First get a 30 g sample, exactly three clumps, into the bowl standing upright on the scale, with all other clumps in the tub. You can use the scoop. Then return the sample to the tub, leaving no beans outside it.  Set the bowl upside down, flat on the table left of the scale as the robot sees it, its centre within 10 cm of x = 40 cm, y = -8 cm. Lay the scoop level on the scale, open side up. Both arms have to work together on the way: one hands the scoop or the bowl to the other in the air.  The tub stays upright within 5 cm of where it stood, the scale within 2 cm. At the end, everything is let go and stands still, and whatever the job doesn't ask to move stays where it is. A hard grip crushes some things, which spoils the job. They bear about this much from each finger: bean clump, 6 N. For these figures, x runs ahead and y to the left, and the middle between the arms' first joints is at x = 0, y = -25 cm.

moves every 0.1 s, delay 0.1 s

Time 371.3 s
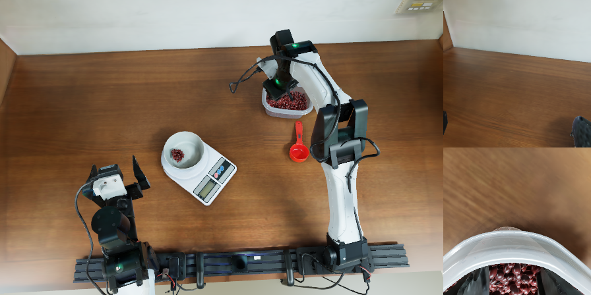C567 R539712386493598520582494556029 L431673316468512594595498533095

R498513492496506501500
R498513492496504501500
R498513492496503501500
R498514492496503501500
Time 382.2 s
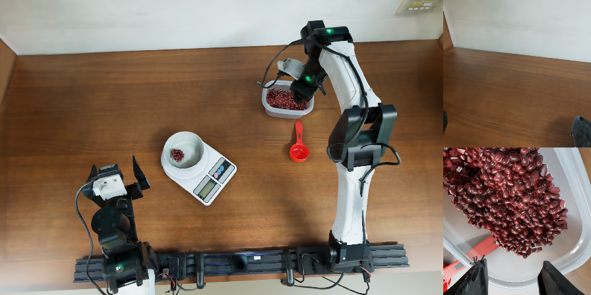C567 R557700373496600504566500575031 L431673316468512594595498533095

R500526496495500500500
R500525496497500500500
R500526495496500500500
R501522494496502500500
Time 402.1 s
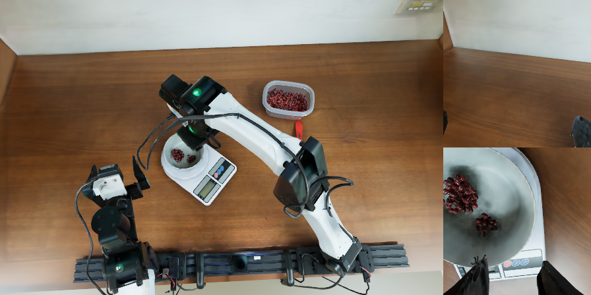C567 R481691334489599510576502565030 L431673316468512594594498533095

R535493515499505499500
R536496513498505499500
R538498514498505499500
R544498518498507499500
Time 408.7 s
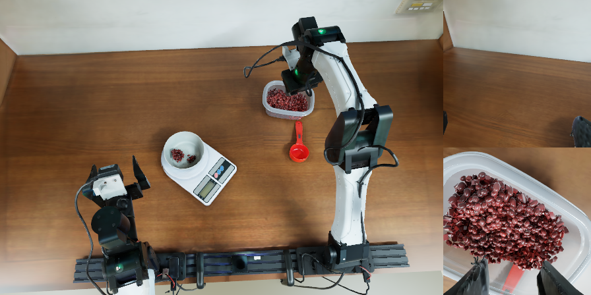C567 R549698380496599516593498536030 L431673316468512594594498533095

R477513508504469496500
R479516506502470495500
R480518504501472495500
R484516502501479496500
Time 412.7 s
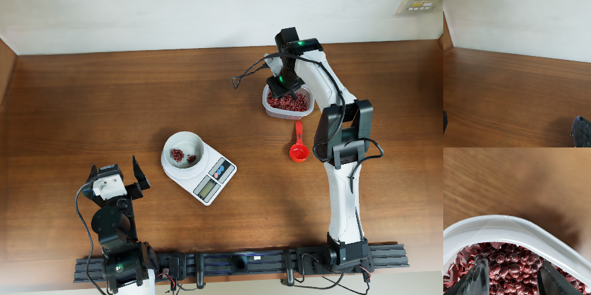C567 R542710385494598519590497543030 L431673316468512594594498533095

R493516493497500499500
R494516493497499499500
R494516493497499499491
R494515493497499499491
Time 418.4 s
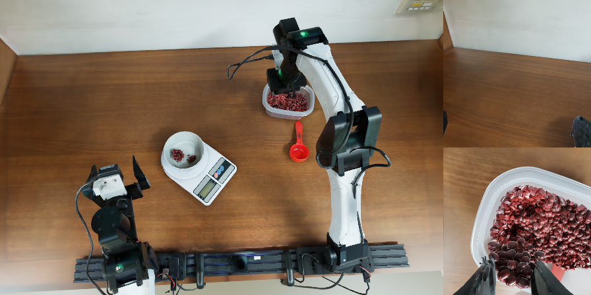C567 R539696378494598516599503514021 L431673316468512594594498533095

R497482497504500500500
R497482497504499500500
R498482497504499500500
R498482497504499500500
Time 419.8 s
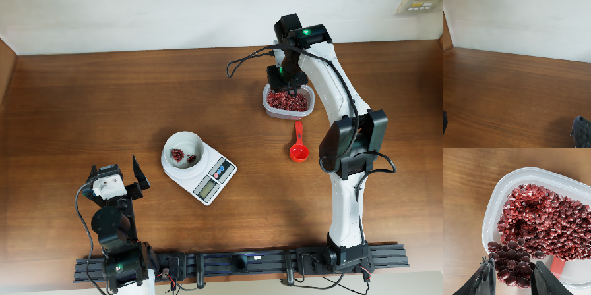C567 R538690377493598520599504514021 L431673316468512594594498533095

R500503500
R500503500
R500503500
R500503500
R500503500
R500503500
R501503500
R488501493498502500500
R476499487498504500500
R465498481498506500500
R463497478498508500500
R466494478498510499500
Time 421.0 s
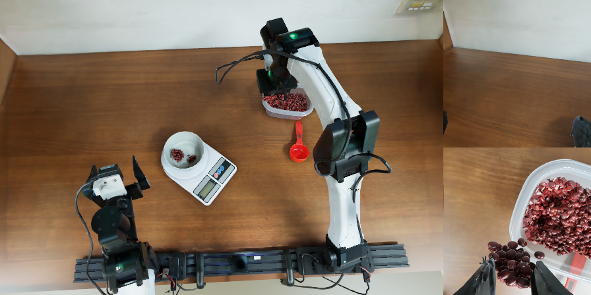C567 R528691373492598519599505513021 L431673316468512594594498533095

R482494486499509499500
R482494488500509500500
R478494488501509500500
R470494483501510500500
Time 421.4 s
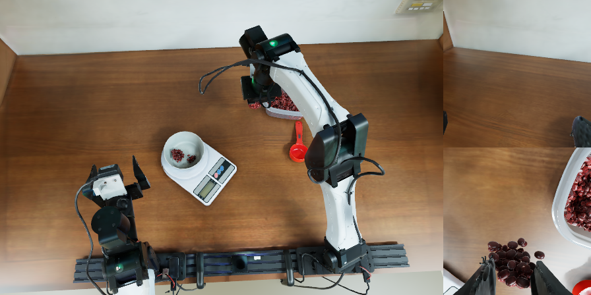C567 R518690367493598517600506507021 L431673316468512594594498533095

R477494486500507500500
R478495486500508501500
R477494487501509501500
R470494485502510502500
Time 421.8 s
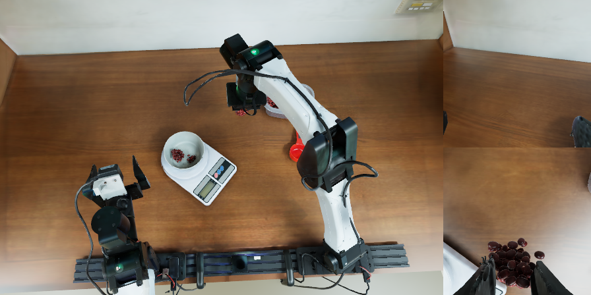C567 R508690361493599516600507501021 L431673316468512594594498533095

R477493488502508502500
R476493489503508503500
R475493490503509504500
R469494485502510504500
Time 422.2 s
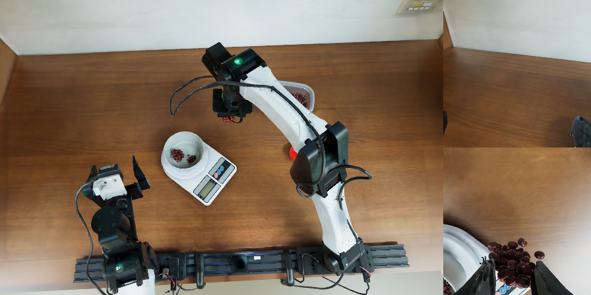C567 R498689355491598517599510495021 L431673316468512594594498533095

R477496487501508503500
R476496489502508504500
R473497490502509505500
R467498485501509506500
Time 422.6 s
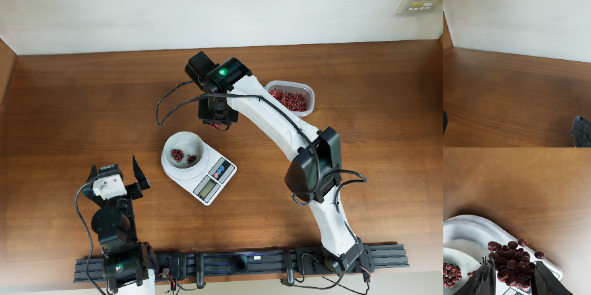C567 R489689350488598518599514491021 L431673316468512594594498533095

R476499488501507505500
R475501489500507505500
R474504487499508506500
R468505484499508507500
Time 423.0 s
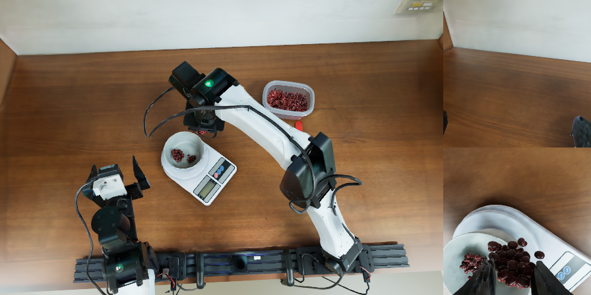C567 R478688345483596521597521485021 L431673316468512594594498533095

R469515482496507505500
R475525484494507502500
R486537492493506498500
R494546497492504495500
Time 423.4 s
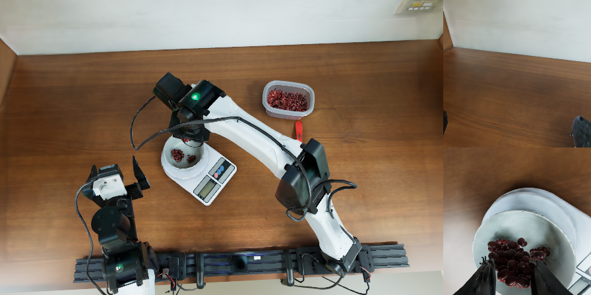C567 R470688340478595522595527481021 L431673316468512594594498533095

R499546500492502493500
R500541500494502494500
R500534501495501495500
R500529501496501496500
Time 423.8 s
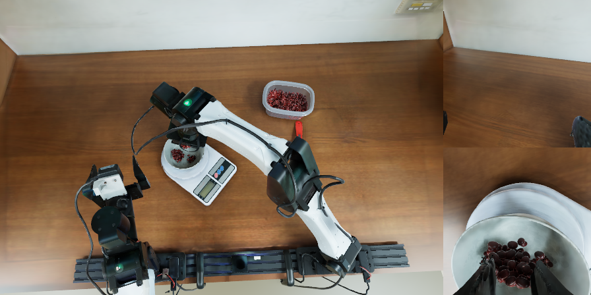C567 R469698339483597517595521478021 L431673316468512594594498533095

R500529501496501496500
R500529501496501496500
R500527501496501497500
R500526501496500497500
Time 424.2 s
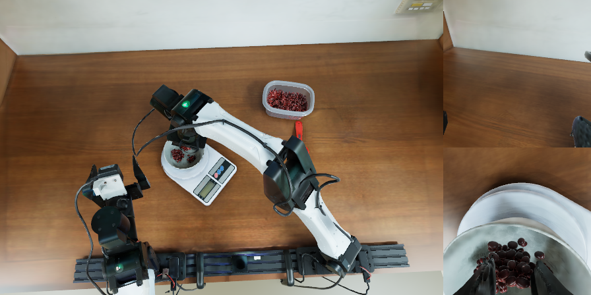C567 R469701339484598516596519477021 L431673316468512594594498533095

R500526500496500497500
R501527500496500496500
R501524501496500496500
R501521501497501497500
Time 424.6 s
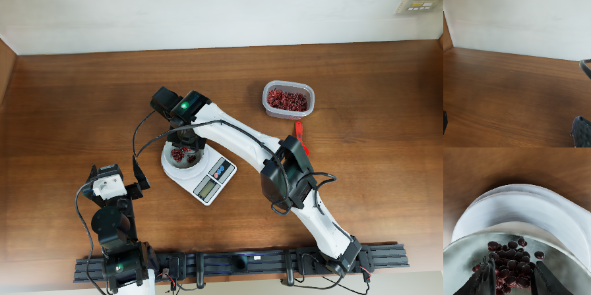C567 R469704339486598515596518477021 L431673316468512594594498533095

R500517501497501498500
R500514501
R500514501498500498509
R500514501498500498509
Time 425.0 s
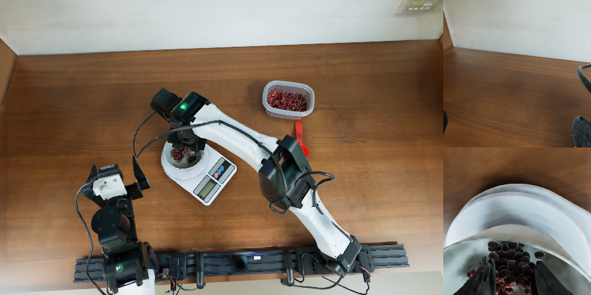C567 R469705339487598514596517477023 L431673316468512594594498533095

R500514501498500498506
R500514501
R500514501
R499512501
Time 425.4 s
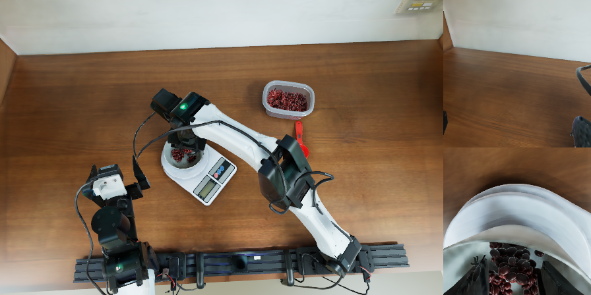C567 R469707339488598513596515477030 L431673316468512594594498533095

R499507502
R499502502
R500499502
hold
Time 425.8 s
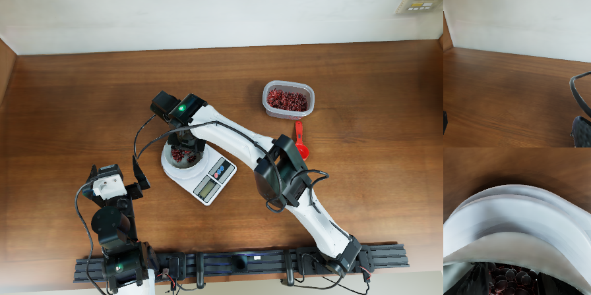C567 R469709339488599512596514477030 L431673316468512594594498533095

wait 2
R500490501501501502500
R500481501502501503500
R500466502504500505500
R500451502506500508500
R503443502506497509500
R508440501505495508500
R518454497501488504500
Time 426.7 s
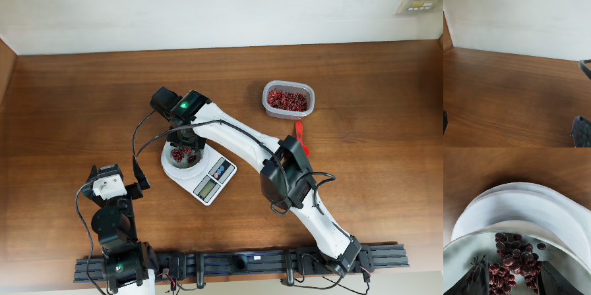C567 R469700338484598514596519479030 L431673316468512594594498533095

R522469496498484502500
R519477500498486502500
R519480500498486502500
R517481498498486502500
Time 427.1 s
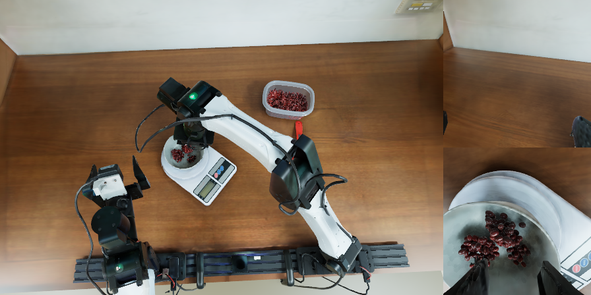C567 R474696337484598508598517489030 L431673316468512594594498533095

R516481498499487503500
R515481499500488503500
R514481499500490503500
R515484497500491502500
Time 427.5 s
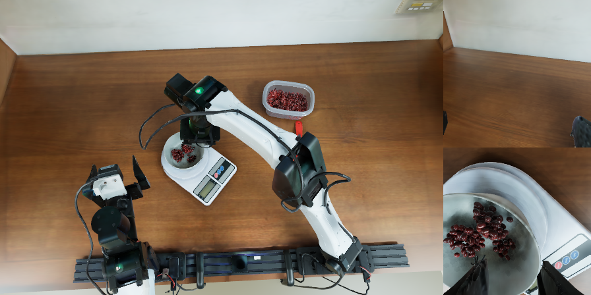C567 R477696336484599503599516500030 L431673316468512594594498533095

R515486497500492503500
R516486497500492503500
R513485499500494503500
R510485500501496503500
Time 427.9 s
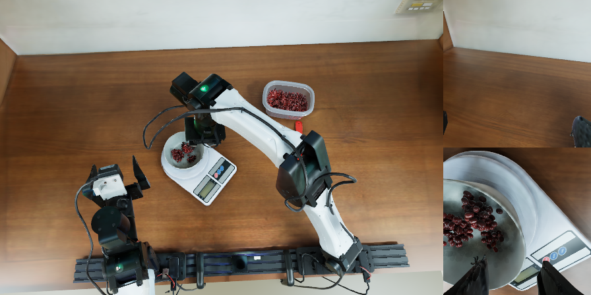C567 R480695335484599499598516507030 L431673316468512594594498533095

R508486499501497503500
R508486499501498502500
R508486499
R507486500
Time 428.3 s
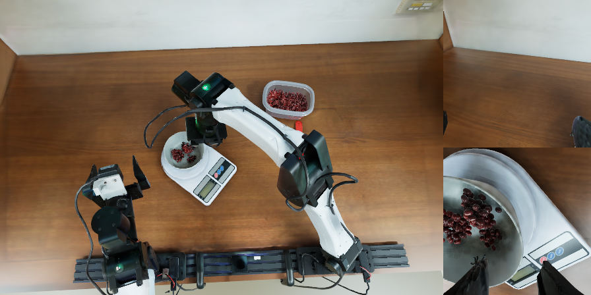C567 R481695335483599498598517510030 L431673316468512594594498533095

R507486500
R507486500
R507486500
R507486500
R507486500
R507486500
R507486500
R507486500
R507486500
R507486500
R507486500
R506488500
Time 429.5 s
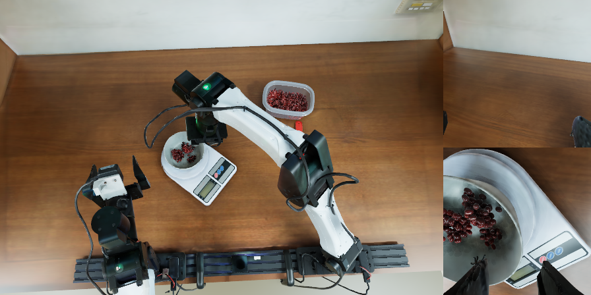C567 R481694335482598499598518510030 L431673316468512594594498533095

R506491499
R506492499
R506492499
R506492499
R506492499
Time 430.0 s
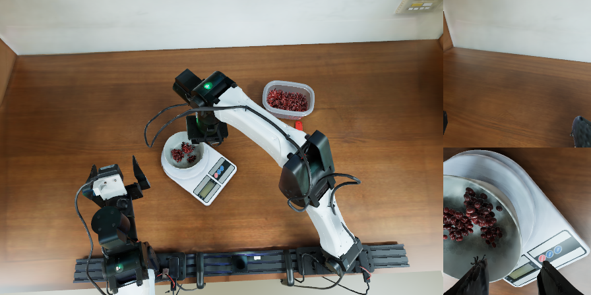C567 R481694335482598499598518510030 L431673316468512594594498533095

R504493500
R502496500
hold
R501502499
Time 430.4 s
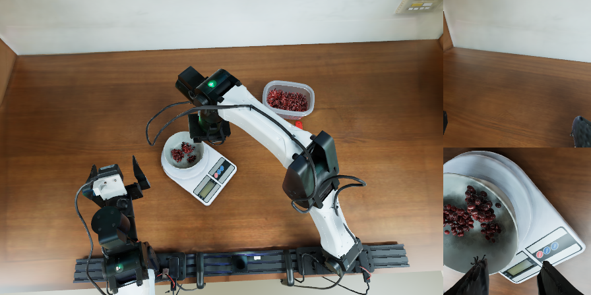C567 R482691335481598500598519510030 L431673316468512594594498533095

R500502499
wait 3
R499508500
R498514501
R496522501
R495524501
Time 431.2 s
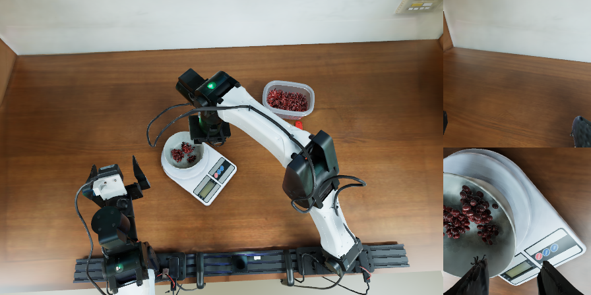C567 R482694335481598499598519510030 L431673316468512594594498533095

R496521500
R496518500
R495517500
R495518499
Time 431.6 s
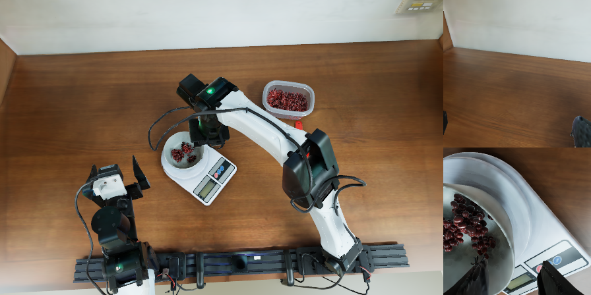C567 R482699336480598500598519510030 L431673316468512594594498533095

R496519498
R496517498
R496517498
R496518498
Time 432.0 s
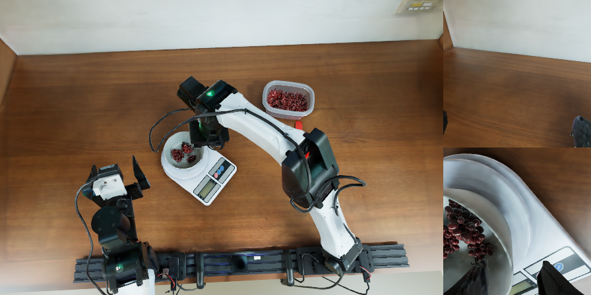C567 R481701336480598500598520510030 L431673316468512594594498533095

R496520498
R497517498
R497515498
R497514498
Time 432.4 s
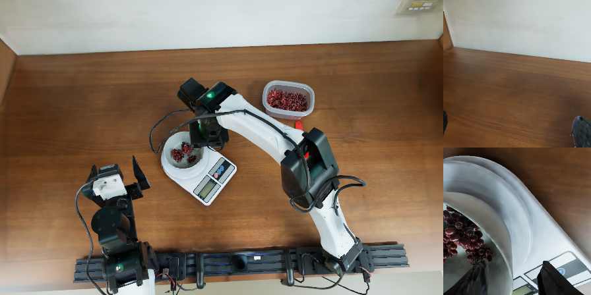C567 R481702336480598501597520510030 L431673316468512594594498533095

R497514498
R497513499
R497513499
R497514498
R497513498
R497514499
R497513499
R497513498
R497513498
R497513499
R497513499
R497513498
R497513498
R497513499
R497513499
R497513499
R497513498
R497513498
R498513499
R498513499
R498513498
R498513498
R498513498
R498513498
R498513498
R498513498
R498513498
R498513498
R499512498
R499511498
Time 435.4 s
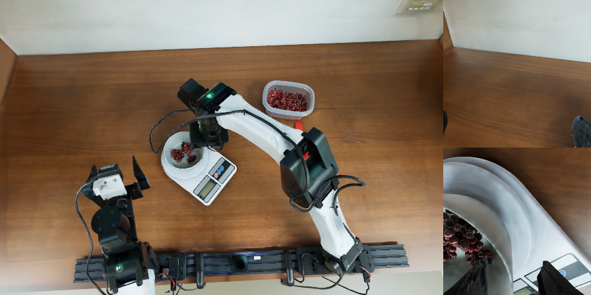C567 R481703336480598501597520510030 L431673316468512594594498533095

R498511498
R498511498
R499511498
R498511498
R498511498
R498511498
R498511498
R498511498
R499509498
R499504498
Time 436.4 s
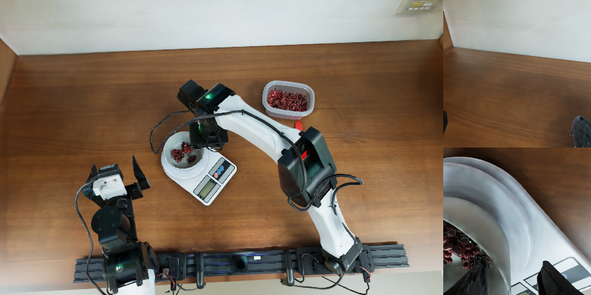C567 R481706336481598500598519509030 L431673316468512594594498533095

R499501498
R499500498
R499500498
R499500498
R499500499
R498499499
hold
R498499499500499501469
R499499499500499501469
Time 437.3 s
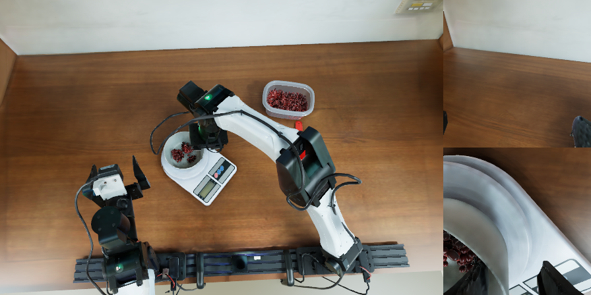C567 R481706336481598499598519509020 L431673316468512594594498533095

R499499499500500500490
hold
hold
hold
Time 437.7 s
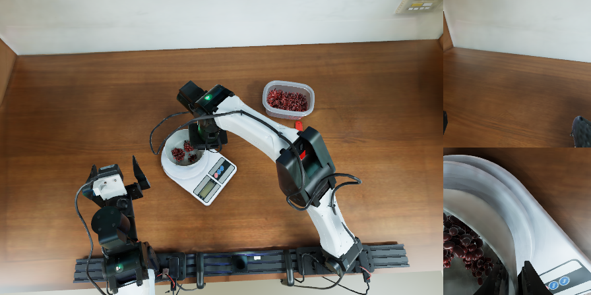C567 R481706336480598499598520509005 L431673316468512594594498533095

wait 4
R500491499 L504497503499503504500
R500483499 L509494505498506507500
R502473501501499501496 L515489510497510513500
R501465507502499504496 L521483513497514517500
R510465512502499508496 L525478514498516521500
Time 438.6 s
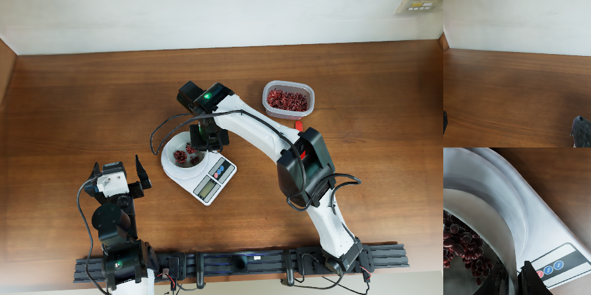C567 R483703333484599495598516508004 L433674318472513595596505528095

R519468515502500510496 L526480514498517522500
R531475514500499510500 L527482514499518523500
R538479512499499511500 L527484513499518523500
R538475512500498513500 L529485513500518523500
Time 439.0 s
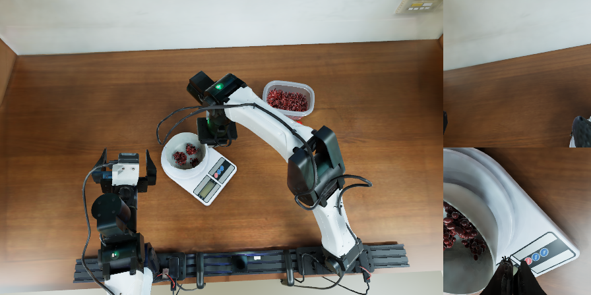C567 R489699335480598493598520506000 L440670323485514598596525511095

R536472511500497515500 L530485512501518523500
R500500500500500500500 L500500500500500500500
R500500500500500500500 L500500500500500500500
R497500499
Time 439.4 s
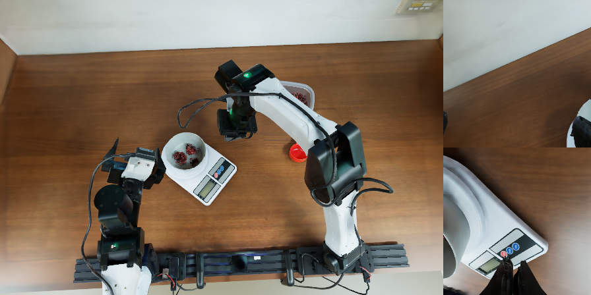C567 R498697338475596490597526504000 L446669325495514599592538499095

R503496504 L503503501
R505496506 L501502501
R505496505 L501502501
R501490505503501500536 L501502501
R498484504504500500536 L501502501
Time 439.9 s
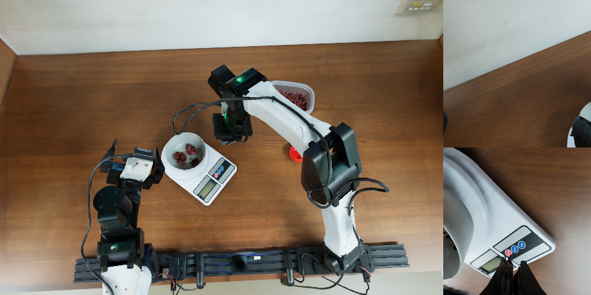C567 R496698336476596490597525505014 L446669325494514599593537500095

R488480505507500499521 L501502501
R478476506510499499500 L501502501
R470485504510498498500 L501502501
R469497502509499497500
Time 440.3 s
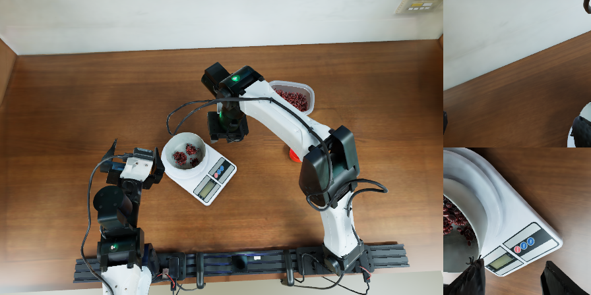C567 R491693336476597494597524507035 L446669325494514599593537500095

R479512504506501497500 L501502500
R487519507505502498500 L501502500
R494520509504502499500 L501502500
R500523505502501498500
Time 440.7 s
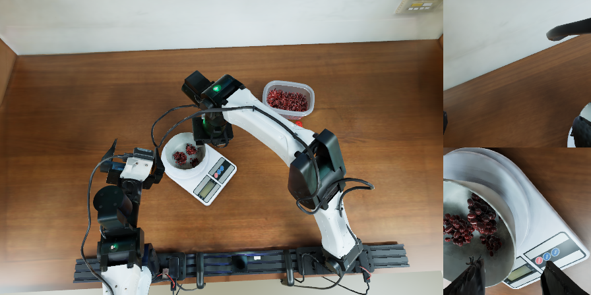C567 R483696335477597499597523509035 L446669325494514599593537500095

R501523502
R501520502
R500516502
R501514502
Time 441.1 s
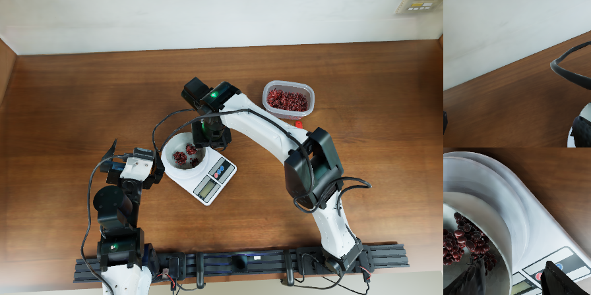C567 R483702335478598499597522509035 L446669325494514599593537500095

R501513502
R502510502
R502506502
R501503503
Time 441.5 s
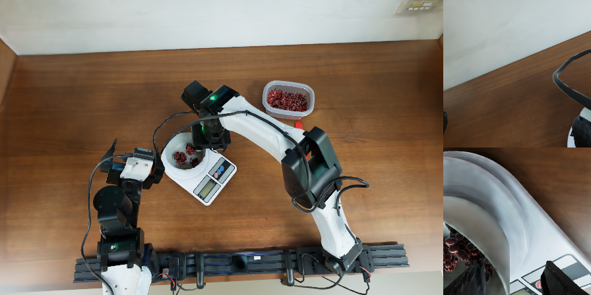C567 R482705335478598499597522508035 L446669325494514599593537500095

R501500503
R501497503
R501496503
R501496504
R500496505
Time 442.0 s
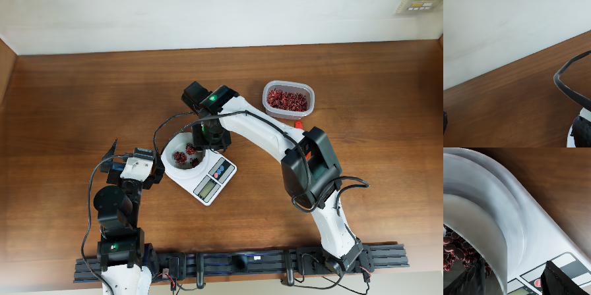C567 R483705335479598498597521508035 L446669325495514599593537500095

R499496505
R500496505
R500496505
R500496505
R500496505
R500496505
R499496505
R499496505
R499496504
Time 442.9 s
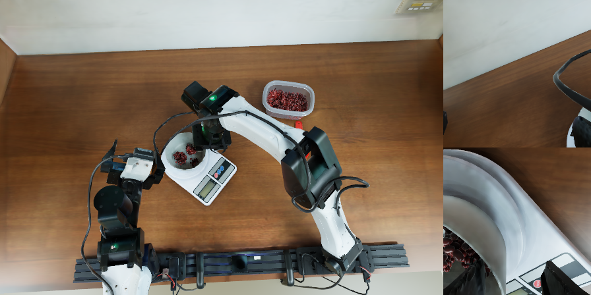C567 R483705335480598499598520508035 L446669325495514599593537500095

R499497503
R499498503
R499498503
R499498503
R499498503
R499498503
R499498503
R499498503
R499498503
R499498503
R499498502
hold
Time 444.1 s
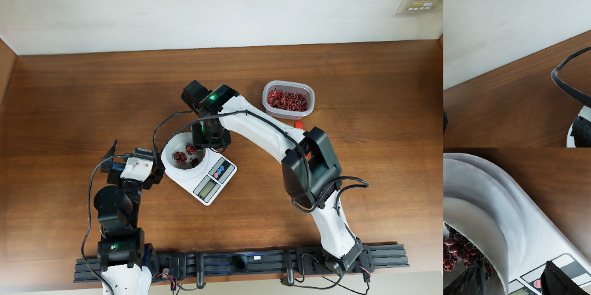C567 R483704336479598500597521508035 L446669325495514599593537500095

hold
hold
hold
R500500501500500500465
R501501500500500500465
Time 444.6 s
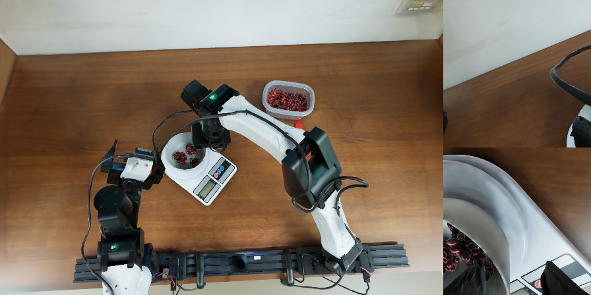C567 R482704336479598500597521508024 L446669325495514599593537500095

R501501500500500500487
R503504499
R502504498
R502504498
